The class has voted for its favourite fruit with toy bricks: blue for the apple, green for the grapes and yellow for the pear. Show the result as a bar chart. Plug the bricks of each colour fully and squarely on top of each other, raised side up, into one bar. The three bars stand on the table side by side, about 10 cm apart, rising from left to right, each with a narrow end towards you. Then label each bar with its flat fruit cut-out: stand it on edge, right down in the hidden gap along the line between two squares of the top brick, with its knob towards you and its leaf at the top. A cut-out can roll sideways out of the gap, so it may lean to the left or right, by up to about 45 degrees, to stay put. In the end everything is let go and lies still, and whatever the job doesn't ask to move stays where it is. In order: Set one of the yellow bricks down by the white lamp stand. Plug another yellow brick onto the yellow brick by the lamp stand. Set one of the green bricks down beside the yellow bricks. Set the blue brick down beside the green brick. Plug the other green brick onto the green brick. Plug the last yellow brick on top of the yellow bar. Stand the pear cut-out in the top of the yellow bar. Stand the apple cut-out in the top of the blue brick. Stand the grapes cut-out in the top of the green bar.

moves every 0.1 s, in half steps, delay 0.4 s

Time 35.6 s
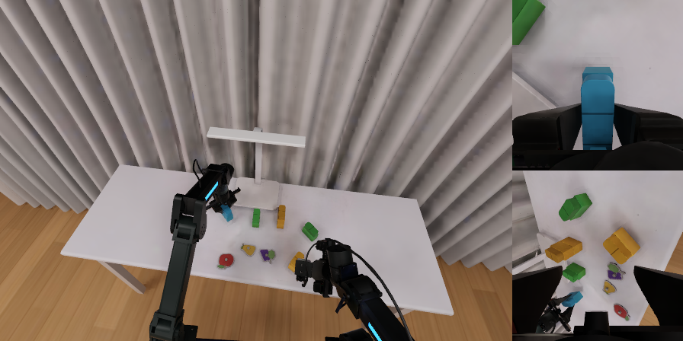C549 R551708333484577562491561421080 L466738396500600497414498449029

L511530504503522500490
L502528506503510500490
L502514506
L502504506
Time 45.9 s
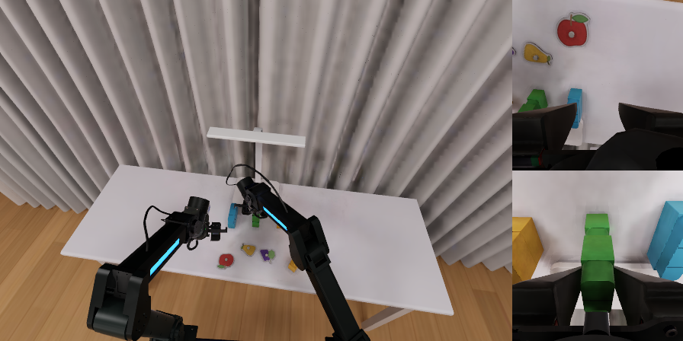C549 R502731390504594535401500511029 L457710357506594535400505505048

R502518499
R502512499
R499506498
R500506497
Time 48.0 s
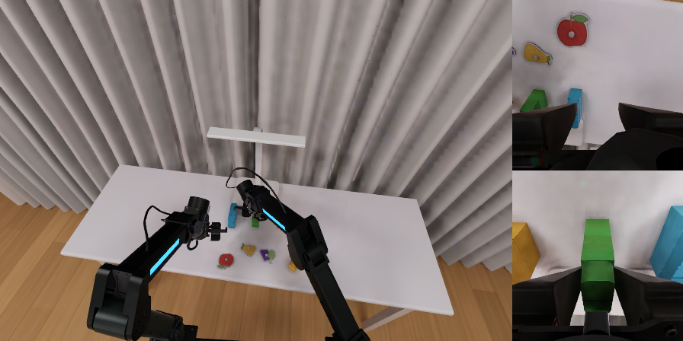C549 R501734390505593535401501511030 L457710357506594535400505505048

R498494501
R500494503
R500494503
R500494503
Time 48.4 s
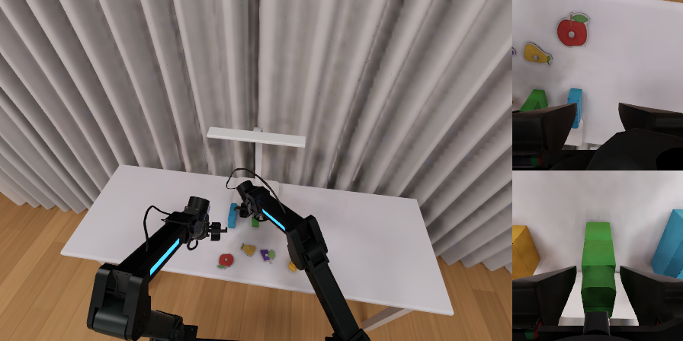C549 R502736390505594534401501511048 L457710357506594535400505505048

R500494503
R501496502
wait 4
R500470500500500500510
R500438500500500500510
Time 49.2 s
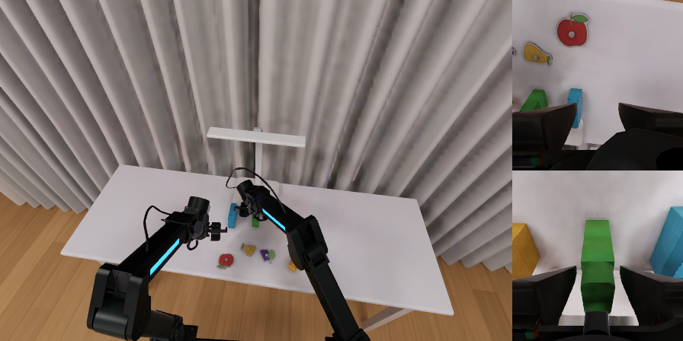C549 R501735390505594535401501511048 L457710357506594535400505505048

R520414477495508504506
R539414449491516507500
R568450415483528511500
R583482395481536512500
R588504389481540512500
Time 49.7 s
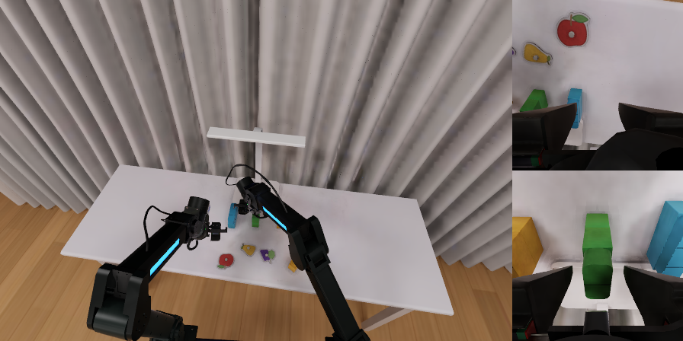C549 R502728390505594535401500512057 L457710357506594535400505505048

R585508394486544511500
R582516396489544506500
R582524396490546503500
R573532408493542501500
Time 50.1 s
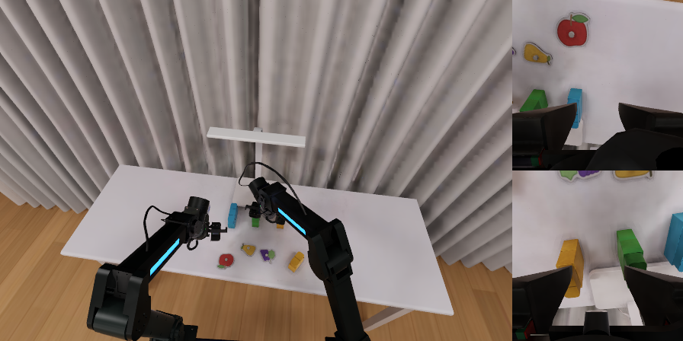C549 R515719373506597525404498529057 L457710357506594535400505505048

R569538419496538498500
R547536446499526498500
R531532468502518499500
R514518489503510500500
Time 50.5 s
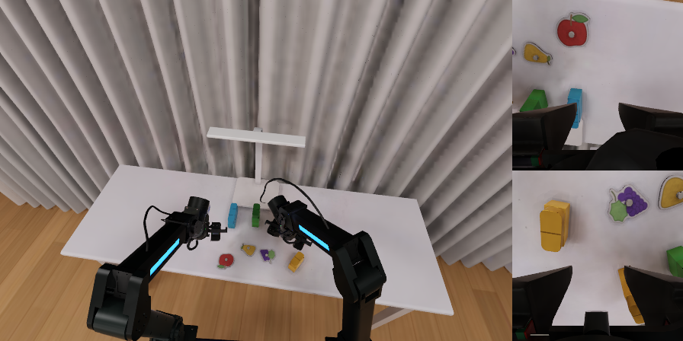C549 R531722352509598515416500554057 L457710357506594535400505505048

R506506498
hold
R504498499
R504498499
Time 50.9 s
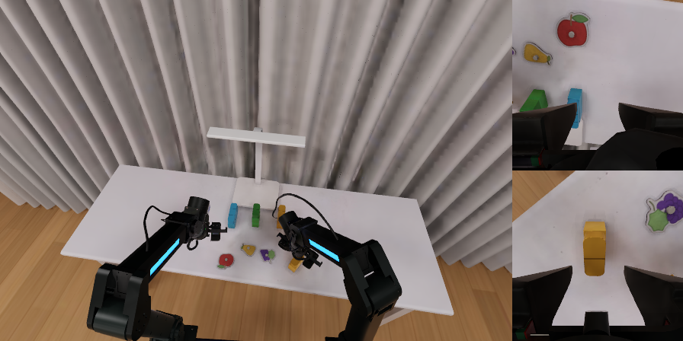C549 R539729342512599512425501566057 L457710357506594535400505505048

R504498499
R503500498
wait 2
R502524499500498497500
R503550498
R500564500
R498564504
R495548506
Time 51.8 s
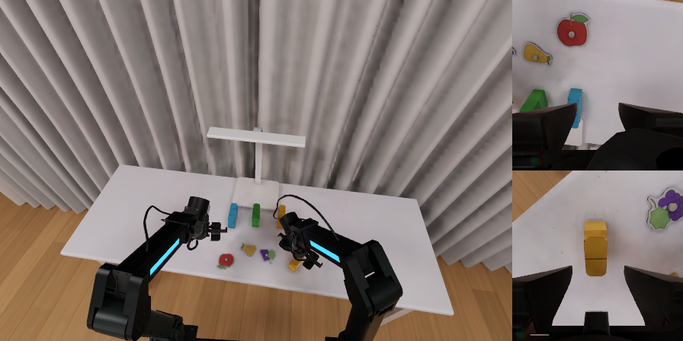C549 R540729342513598513426501567057 L457710357506594535400505505048

R496536505
R496518505
R498510501
hold
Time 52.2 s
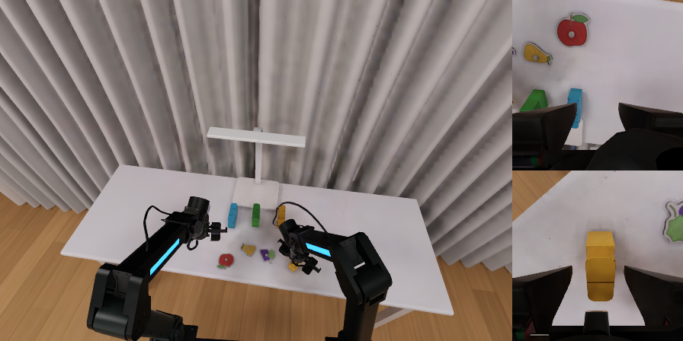C549 R541740341514598512426502567057 L457710357506594535400505505048

hold
hold
hold
hold
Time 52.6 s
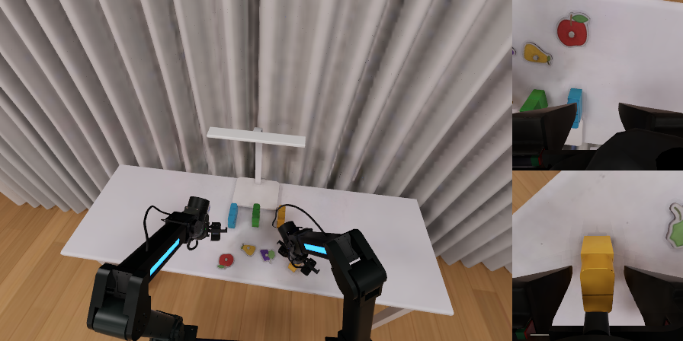C549 R540743342513598513426501567057 L457710357506594535400505505048

hold
R500500500499500498460
R500500500499500498460
R500498500500500500460
R500498500500500500472
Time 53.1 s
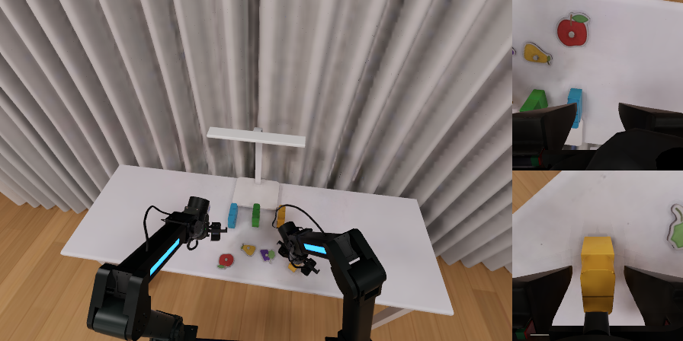C549 R540744342513598513426501567057 L457710357506594535400505505048

R500500500500500500472
R500500500500500500472
hold
hold
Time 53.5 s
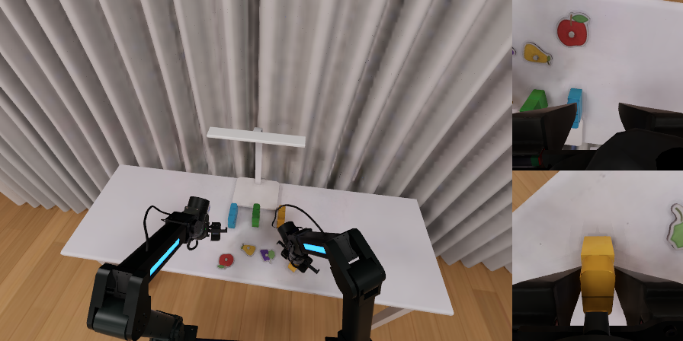C549 R540744342514598513426501567029 L457710357506594535400505505048

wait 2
R498468501
R498436504
R489404531498490501490
R485394552497482500490
R478404580496468501490
R472422595496460501490
R469446607494452499490
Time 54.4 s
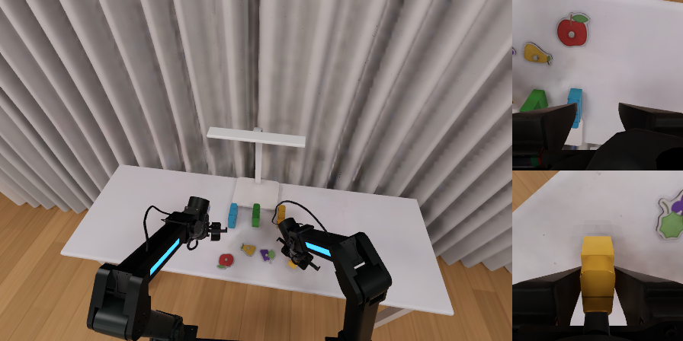C549 R539736344513598514425501566029 L457710357506594535400505505048

R467458611494448499490
R472472608496446498490
R474482601497446500490
R482506575497456500490
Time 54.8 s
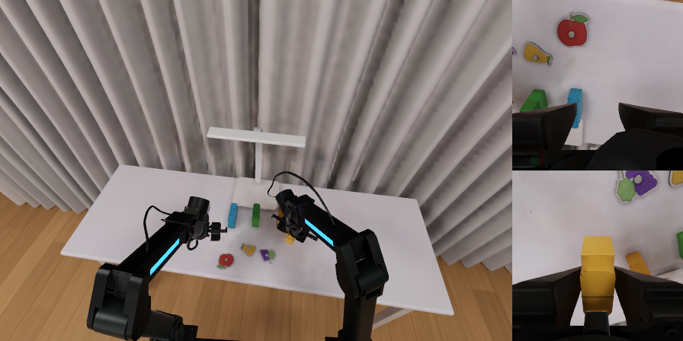C549 R535718362510598517414500551029 L457710357506594535400505505048

R486524551497468500490
R492532522497482500490
R492532509498492501490
R494520505
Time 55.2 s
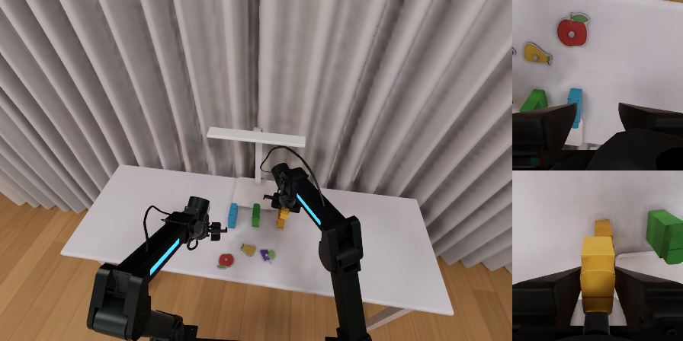C549 R530712384506598520402501522029 L457710357506594535400505505048

R494512505
R494506502
R494506502
R494506502
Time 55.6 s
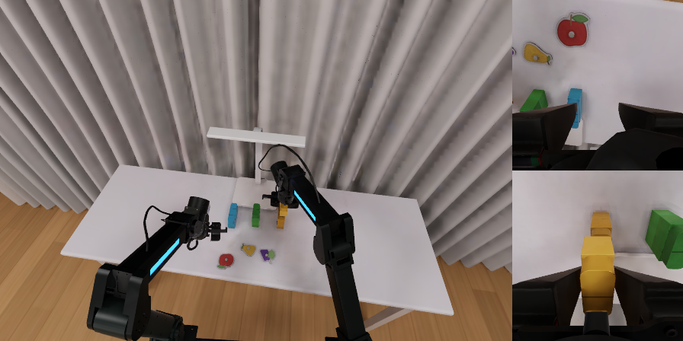C549 R529717388505598519401503511029 L457710357506594535400505505048

R494506502
R496506501
R497504500
hold
hold
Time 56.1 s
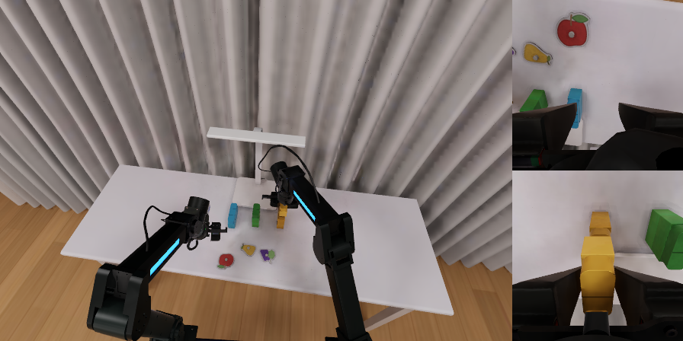C549 R529717388505598520401503511029 L457710357506594535400505505048

hold
R501506502
R501512502498500501490
R502514503
